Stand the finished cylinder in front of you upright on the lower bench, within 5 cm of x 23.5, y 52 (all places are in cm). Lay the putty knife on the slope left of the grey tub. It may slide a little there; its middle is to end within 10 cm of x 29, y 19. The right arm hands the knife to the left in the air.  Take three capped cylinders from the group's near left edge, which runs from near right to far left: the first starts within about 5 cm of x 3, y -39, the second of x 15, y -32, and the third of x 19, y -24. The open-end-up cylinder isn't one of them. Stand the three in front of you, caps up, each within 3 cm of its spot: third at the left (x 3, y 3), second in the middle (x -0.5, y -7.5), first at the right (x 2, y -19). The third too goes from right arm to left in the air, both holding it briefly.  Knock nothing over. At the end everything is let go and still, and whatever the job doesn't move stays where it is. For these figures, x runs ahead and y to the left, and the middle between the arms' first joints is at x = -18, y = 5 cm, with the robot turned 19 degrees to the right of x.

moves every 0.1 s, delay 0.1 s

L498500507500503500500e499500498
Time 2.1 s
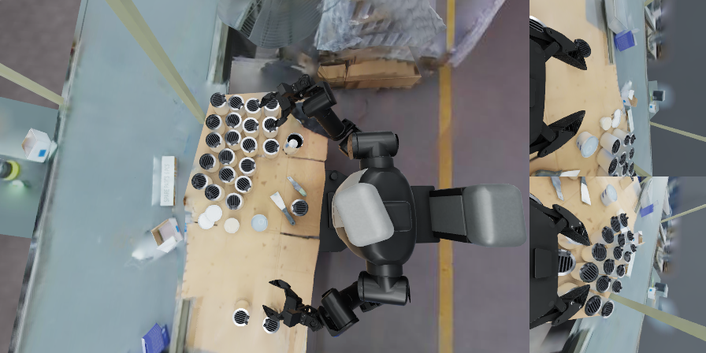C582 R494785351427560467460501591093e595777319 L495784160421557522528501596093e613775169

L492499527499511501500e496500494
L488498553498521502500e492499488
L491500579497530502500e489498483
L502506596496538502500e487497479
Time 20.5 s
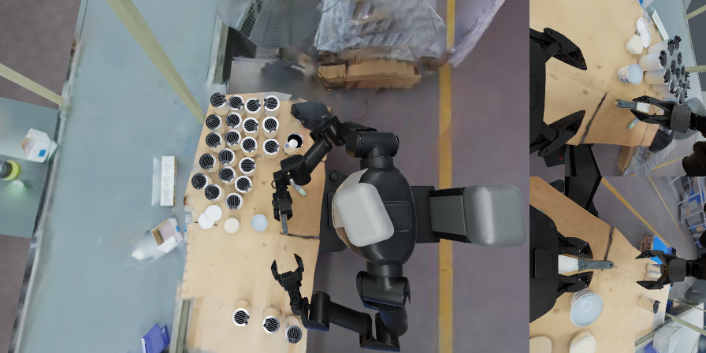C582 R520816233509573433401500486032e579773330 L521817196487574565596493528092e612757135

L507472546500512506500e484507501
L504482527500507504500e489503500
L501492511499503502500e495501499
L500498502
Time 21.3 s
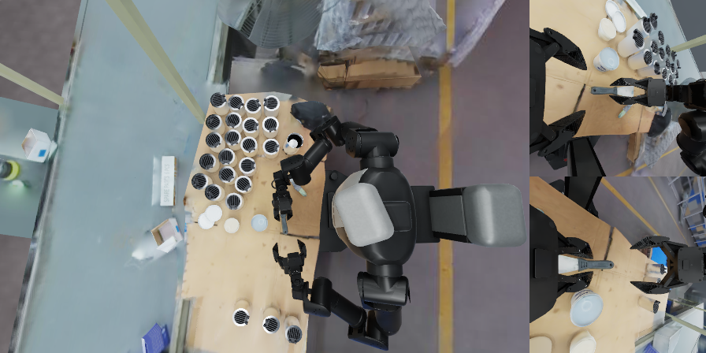C582 R520816233509573433401500486032e579773330 L524807213491574566599500514092e606759136

L499510510500500500481
L500513513501500500465
L500512512501500500473
L500510510500500500483
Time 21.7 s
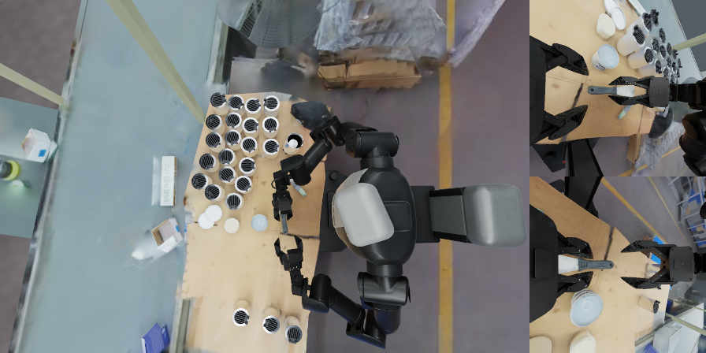C582 R520816233509573433401500486032e579773330 L524811216491574566599500514066e605761137

L499506507500500500493
L499505506500500500485
L498505504500500500486
L498505505500500500489
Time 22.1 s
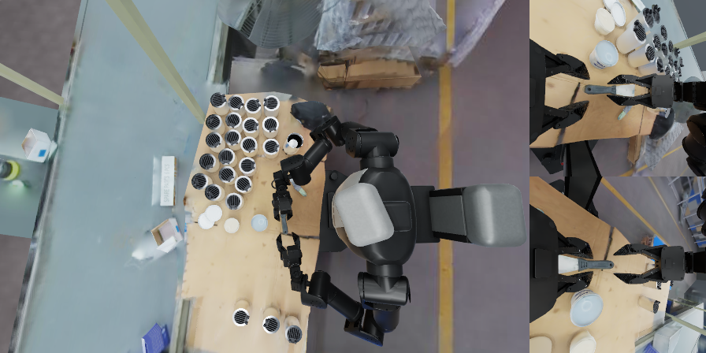C582 R520816233509573433401500486032e579773330 L524814219491575566599500514048e604762138

L498504504500500501495
L499504505
L499504504
L499503503
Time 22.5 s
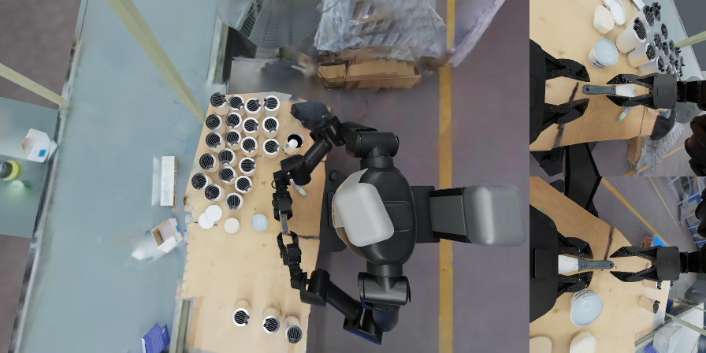C582 R520816233509573433401500486032e579773330 L523816220491575566599500513040e604763139

L498501502501500500468
L499500501500500500468
L499500501500500500476
L500500501500500500484
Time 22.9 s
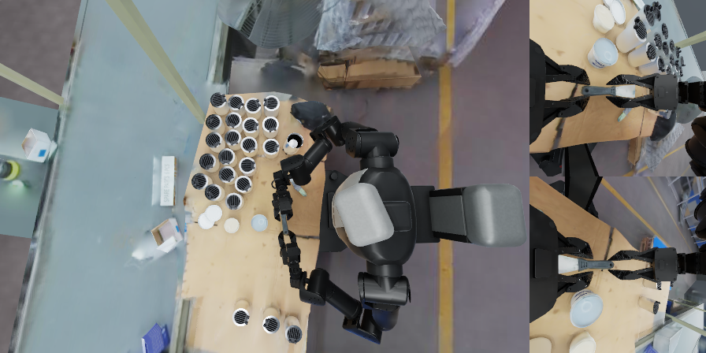C582 R521816233510573433401500486032e579773330 L523817221491575566599500514025e604763139

L500500501501500500484
L500500501501500500484
hold
hold
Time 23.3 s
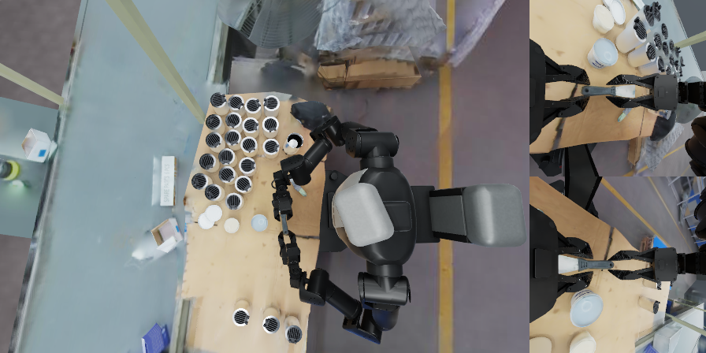C582 R521816233510573433401500486032e579773330 L523817221491574566599500513025e603763139

hold
R500500500500500500531
R500499500500500500531
R500499500500500500527
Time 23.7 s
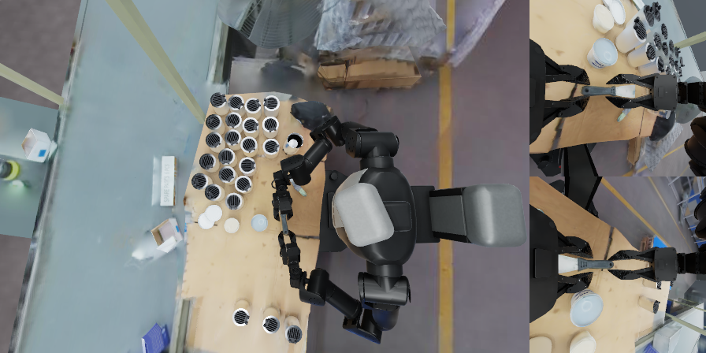C582 R521816233509573433401500486042e579773330 L523817221491574567599500514025e604763140

R500500500500500500511
R500495500500500500519
R500490501500500500516
R500486500500500500528
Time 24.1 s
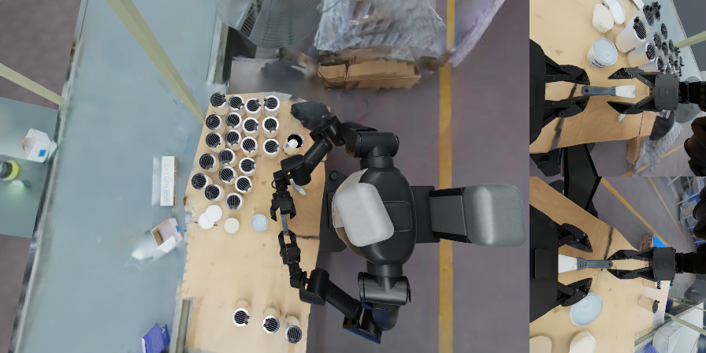C582 R521814232509573432401500486068e579773330 L523816221491574567599500514025e604763140

R499485501501500500520
R499485500500500500514
R500485499500500500506
R501486500
